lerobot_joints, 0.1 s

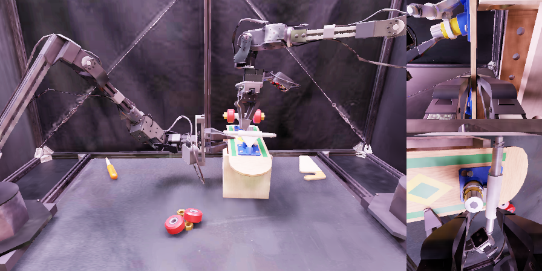R joints -33 15 -11 14 91 149, 188 -92 199, -26 6 -96, -96 6 26, 31. L joints 40 37 14 -127 65 -122, 258 -70 132, -9 -100 1, 1 -1 -100, 7. Camera -467 43 409, 94 -4 -34, -4 -100 0
{"right_j1.pos": -32.8, "right_j2.pos": 15.3, "right_j3.pos": -11.0, "right_j4.pos": 14.1, "right_j5.pos": 90.6, "right_j6.pos": 149.1, "right_grip.pos": 54, "left_j1.pos": 39.7, "left_j2.pos": 37.2, "left_j3.pos": 13.8, "left_j4.pos": -127.0, "left_j5.pos": 65.2, "left_j6.pos": -121.6, "left_grip.pos": 12}

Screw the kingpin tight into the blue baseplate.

{"right_j1.pos": -34.0, "right_j2.pos": 15.7, "right_j3.pos": -10.9, "right_j4.pos": 13.3, "right_j5.pos": 91.2, "right_j6.pos": 149.4, "right_grip.pos": 56, "left_j1.pos": 39.7, "left_j2.pos": 37.1, "left_j3.pos": 14.1, "left_j4.pos": -126.2, "left_j5.pos": 64.7, "left_j6.pos": -121.8, "left_grip.pos": 0}
